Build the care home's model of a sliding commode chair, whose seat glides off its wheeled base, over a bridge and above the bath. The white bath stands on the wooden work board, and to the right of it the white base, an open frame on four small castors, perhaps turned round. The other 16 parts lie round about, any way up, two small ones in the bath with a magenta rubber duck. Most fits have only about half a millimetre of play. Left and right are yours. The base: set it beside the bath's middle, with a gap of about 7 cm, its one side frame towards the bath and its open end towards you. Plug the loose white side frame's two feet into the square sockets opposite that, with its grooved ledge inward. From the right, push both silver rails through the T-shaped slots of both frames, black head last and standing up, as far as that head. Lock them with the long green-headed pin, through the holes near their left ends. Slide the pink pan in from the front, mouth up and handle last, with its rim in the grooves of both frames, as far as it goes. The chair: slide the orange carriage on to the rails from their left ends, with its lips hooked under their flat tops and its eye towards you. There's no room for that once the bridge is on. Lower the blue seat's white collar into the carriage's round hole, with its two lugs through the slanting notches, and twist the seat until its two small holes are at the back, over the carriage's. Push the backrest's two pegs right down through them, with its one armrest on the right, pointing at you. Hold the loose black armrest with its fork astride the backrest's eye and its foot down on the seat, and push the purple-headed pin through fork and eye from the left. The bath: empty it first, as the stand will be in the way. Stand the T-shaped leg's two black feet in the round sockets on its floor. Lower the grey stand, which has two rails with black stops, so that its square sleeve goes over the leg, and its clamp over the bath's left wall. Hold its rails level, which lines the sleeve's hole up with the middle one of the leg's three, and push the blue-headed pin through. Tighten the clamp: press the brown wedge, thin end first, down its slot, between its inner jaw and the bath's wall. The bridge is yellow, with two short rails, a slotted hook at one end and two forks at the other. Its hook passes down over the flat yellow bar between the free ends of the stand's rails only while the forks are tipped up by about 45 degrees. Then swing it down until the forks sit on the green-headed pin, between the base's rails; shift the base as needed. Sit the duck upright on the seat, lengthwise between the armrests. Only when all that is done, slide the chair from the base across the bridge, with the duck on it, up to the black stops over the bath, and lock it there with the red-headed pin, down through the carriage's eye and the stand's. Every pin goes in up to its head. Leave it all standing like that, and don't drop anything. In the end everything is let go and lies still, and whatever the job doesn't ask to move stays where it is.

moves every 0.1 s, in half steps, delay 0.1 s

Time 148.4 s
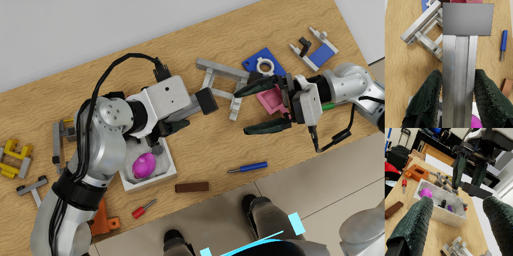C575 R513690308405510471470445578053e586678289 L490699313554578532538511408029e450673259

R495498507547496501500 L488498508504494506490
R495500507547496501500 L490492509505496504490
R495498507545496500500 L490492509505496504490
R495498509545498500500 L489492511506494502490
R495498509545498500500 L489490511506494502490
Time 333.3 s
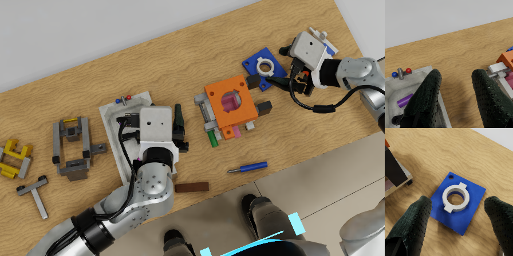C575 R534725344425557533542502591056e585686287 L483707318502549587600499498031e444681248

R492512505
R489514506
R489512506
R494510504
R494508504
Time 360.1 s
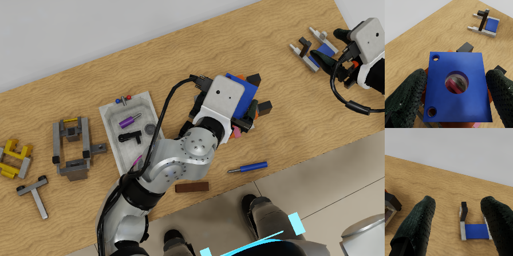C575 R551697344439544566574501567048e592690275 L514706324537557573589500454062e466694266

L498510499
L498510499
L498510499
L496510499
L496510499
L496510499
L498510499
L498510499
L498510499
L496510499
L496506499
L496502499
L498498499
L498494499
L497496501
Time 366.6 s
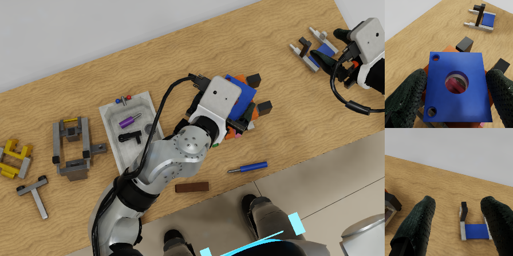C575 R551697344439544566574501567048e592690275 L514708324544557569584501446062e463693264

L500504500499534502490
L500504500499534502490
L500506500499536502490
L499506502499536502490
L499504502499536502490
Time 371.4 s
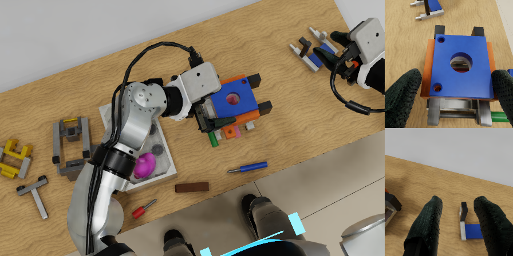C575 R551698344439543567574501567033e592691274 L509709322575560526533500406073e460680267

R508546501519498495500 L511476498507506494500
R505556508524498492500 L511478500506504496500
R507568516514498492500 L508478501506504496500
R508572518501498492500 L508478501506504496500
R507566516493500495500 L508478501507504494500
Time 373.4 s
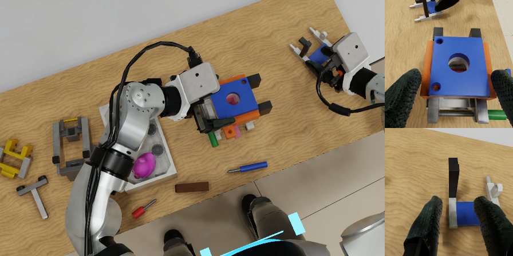C575 R555726350442551564575501567033e586697275 L509708322576560526532500405073e459679267

R494498500 L508482501504504495500
R494498500 L509480499507504494500
R493498502 L508480501507504494500
R493498502 L511480500507504494500
R494498500 L511482500504504495500
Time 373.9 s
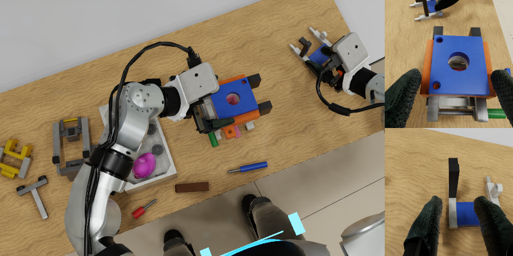C575 R555726350442551564575501567033e586697275 L509708321576560526532500405073e459679267

R494498500 L511482500504504495500
R494498500 L511482500505504493500
R494498500 L510482502507504494500
R494498500 L510480502507504494500
R494498500 L510482502504504495500
R494498500 L510482502504504495500
R494498500 L508482501504502495500
R496498500 L508482501506502496500
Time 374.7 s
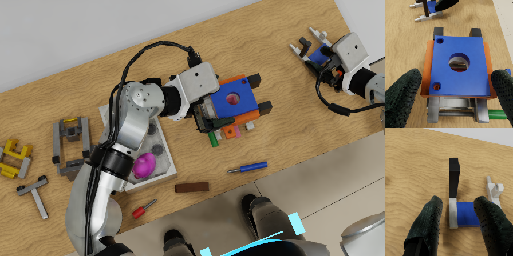C575 R554726350442551564574501567033e586697275 L509708322576560526532500405073e459679267

R496496500 L511482500506504496500
R496498500 L511480500507504494500
R496498500 L508482501505504493500
R497498501 L508482501505504493500
R497498501 L508482501504504495500
R497498501 L511482500506504496500
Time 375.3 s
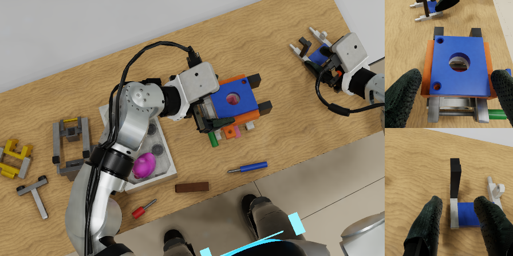C575 R554726350442551564574501567033e586697275 L509708322576560526532500405073e459679267

R497498501 L511482500506504496500
R487504510503500499500 L511482500506504496500
R482510519 L509482499504504495500
R486514518503500497500 L509482499504504495500
R495516513 L509482499506504496500
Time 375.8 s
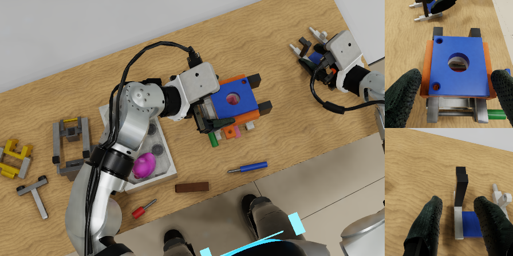C575 R551726351441550563573501568033e585698277 L509708322576560526532500405073e459679267

R494514510 L508482501506504496500
R493512512 L508482501507504494500
R493512512 L508482501504504495500
R496512509 L508482501506502496500
R497510507 L508484501504502495500
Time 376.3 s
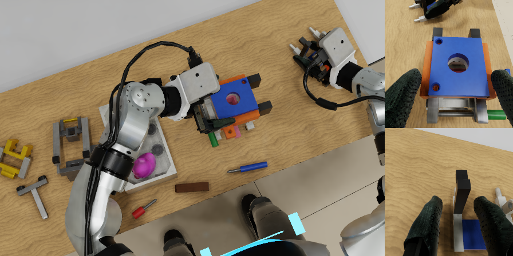C575 R549728354441550563573499568033e582698279 L509708322576560526532500405073e459679267

R497508507 L511482500504504495500
R495508509 L511482500505504493500
R495508509 L510482502505504493500
R496506505 L510482502507504494500
R499504502 L508482501504504495500
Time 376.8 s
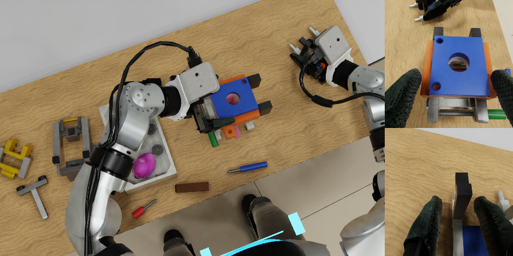C575 R548730356441550564573499568033e580699281 L509708322576560526532500405073e459679267

L509482499504504495500
L509482499504504495500
L511482500506504496500
L511482500506504496500
L511482500506504496500
L509482499504504495500
L509482499504504495500
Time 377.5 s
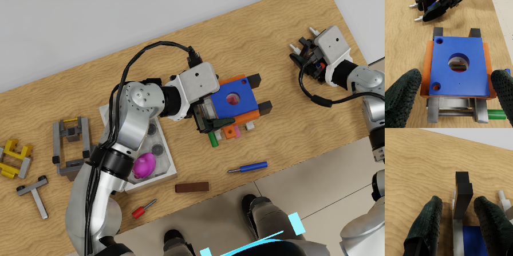C575 R548730356442550564573499568033e580699281 L510708322576560525532500405073e459679267

L508484501504502495500
L507484503506502496500
L506484500504502495500
L506486500504502495500
L506486500504502495500
L506486502504502495500
L506486500504502495500
L506486500504502495500
L506486500
L504488501
L504488501
L504490501
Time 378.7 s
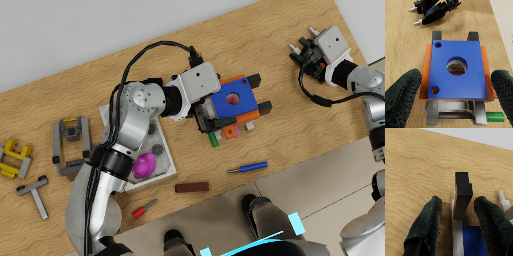C575 R548730356442550564573499568033e580699281 L510707321577559526531500405073e459679267

L502492501
L502492501
L502492501
L502492501
L502494501
L502494501
L502496501
hold
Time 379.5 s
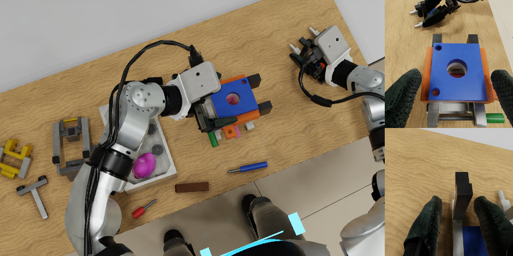C575 R548730356442550564573499568033e580699281 L510706322578558526531501405073e459679267

hold
R500500500500500500467
R500500500500500500467
R500500500500500500482
R500500500500500500492
R500500500500500500492
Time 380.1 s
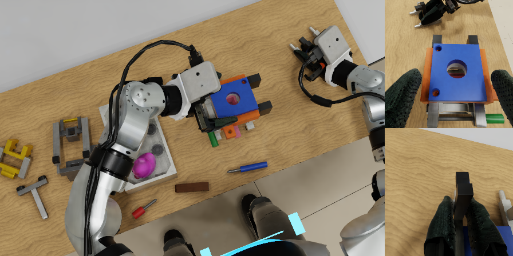C575 R548730356442550564573499568010e580698281 L511706322578557526531501405073e458679266

R500500500500500500492
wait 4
R488482498 L484492498
R477464493 L469484497501496498500
R466452489503496493492 L446484496501488492500
R466450487507492488492 L435488496501484487500
R475464488511488478492 L428498498500482489500
R480478490512486475492 L427502500500482494500
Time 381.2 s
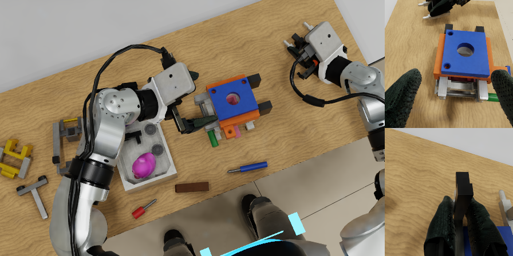C575 R543723354443552563571493570010e581697281 L499704321577554533539500408073e453679262

R488484493512488475492 L435502501500484496500
R491486495513486471492 L435504501500482500500
R491484495516482465492 L428508502499478504500
R489484496517480462492 L435510501497474507500
R488486493515480461492 L451508500498472512500
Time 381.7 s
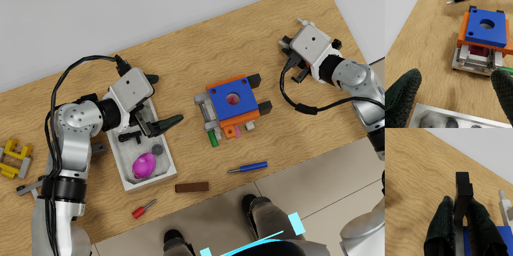C575 R540720353447558562559473576010e583694283 L483705321572554544553499415073e448679256

R488486493516480459492 L473506498497480507500
R490486492514480458492 L493504497499492504500
R490486492513480460492
R492488493512480459492
R492488493512480459492 L496502500
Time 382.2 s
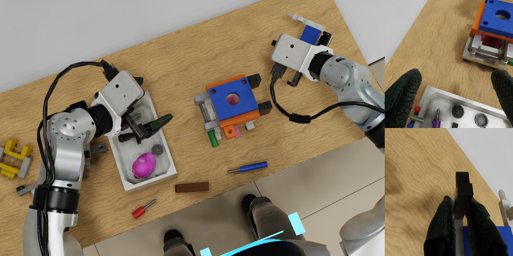C575 R537717351455566560534450580010e584687287 L479706321565557550561501420073e446679252

R493488491512480458492 L496502500
R493488491510480459492
R495486492510480459492
R495488492510480459492
R497488492508480458492
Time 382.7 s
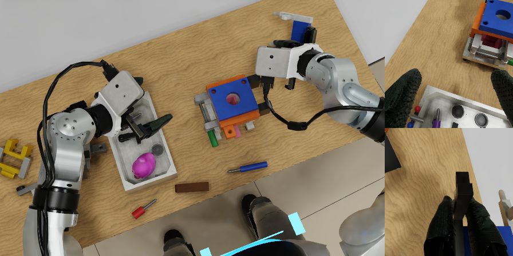C575 R534714349465573558502438579010e582680292 L479706321565557550561501421073e446679252

R497486492508480458492
R497486492508480458492
R497486490507478460492
R497486490505478459492
R497486490504476461492
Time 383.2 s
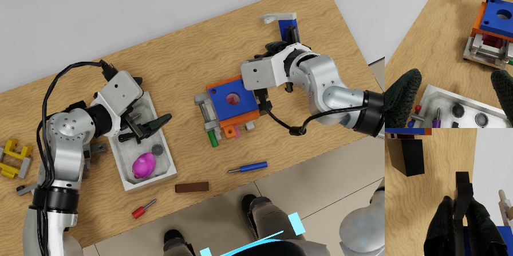C575 R531710346477579556469439573010e578672296 L478706321564557551561501421073e446679252

R493486491504476461492
R493486491504474463492
R492482493504474463492
R493484491501472464492
R491482490500472466492
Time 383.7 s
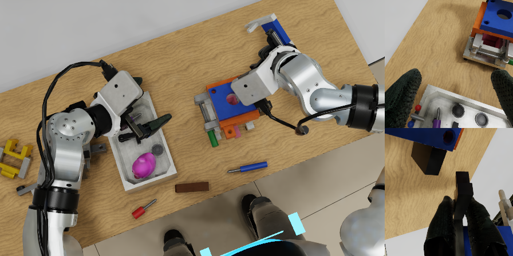C575 R528707342488584554438452562010e574666299 L478706321564557551561501421073e446679252

R491484490500470468492
R489482489502468468492
R489482489501468470492
R489482489500466472492
R489484489499466474492
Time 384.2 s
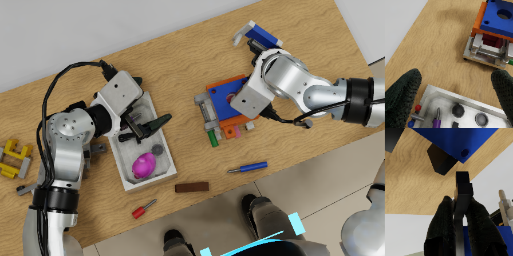C575 R526704338495586550414471542010e571661300 L478706321564557551561501421073e446679252

R489484489499464476492
R489484489500462478492e493470497
R488486487500462478492e493468495
R490488487499462480492
R492494486496462481492
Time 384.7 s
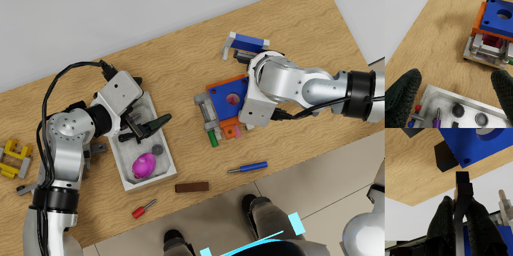C575 R523701335496587549402488514010e570656299 L478706321564557551561501421073e446679252

R492492488499460485492
R491488490502460488492
R491488490504458489492
R488488491506458490492
R492492493507472494492
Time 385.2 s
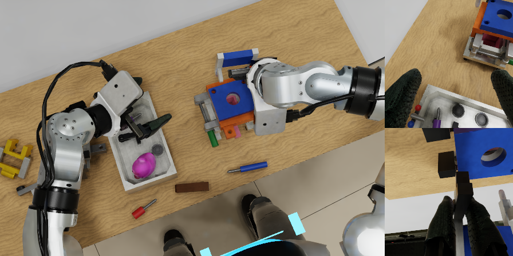C575 R521700330491588546402500481010e570654299 L478706321564557551561501421073e446679252

R494496493505486498492
R494498493504494500492
R492500493
R491500495504498501492
R493500497
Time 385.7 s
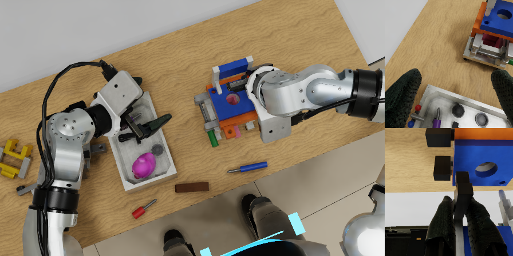C575 R520701327488588546405503469010e570653298 L478706321564557551561501421073e446679252

R495500502
R498498506
R500498506
R500498506
R500498506
R500498506
R500498506
R500496506
R500496506
R500496506
R499496508
R500496506
R500496506
R502502505
R505508504505502504492
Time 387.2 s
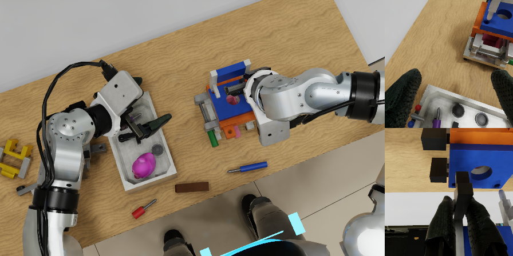C575 R519701327487588546405503468010e570653299 L478706321564557551561501421073e446679252

R503506503505502504492
R500504504
R498504506
R500504504
R499500504
